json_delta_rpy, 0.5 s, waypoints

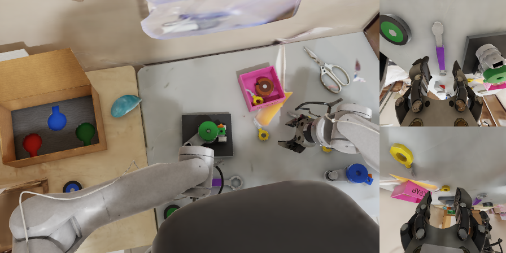R 360 -279 43, 20 32 -93, -92 39 -6, 56. L 275 3 57, 1 -3 -100, 97 -22 2, 51. Camera 183 36 1088, 23 -4 -97, -16 -99 0

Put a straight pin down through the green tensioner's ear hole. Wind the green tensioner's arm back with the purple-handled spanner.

{"right": {"position": {"x": 38.6, "y": -84.1, "z": 3.2}, "rotation": {"roll": 7.4, "pitch": 0.8, "yaw": -10.1}, "grip": 0.47}, "left": {"position": {"x": -9.4, "y": -12.9, "z": -13.5}, "rotation": {"roll": 3.9, "pitch": 0.1, "yaw": 2.7}, "grip": 0.43}}
